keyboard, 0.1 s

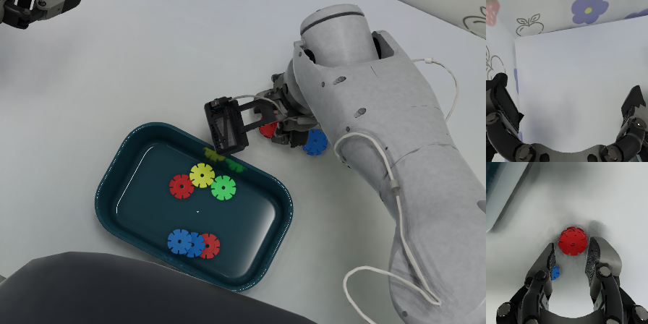R 44 1014 244, -27 96 -8, -26 1 97, 37. L -236 794 380, 48 58 66, 80 3 -60, 121. Camera 1037, 0 98 18, 100 0 0

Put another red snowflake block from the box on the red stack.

R> a4 r20 s3 q1 l1 x1
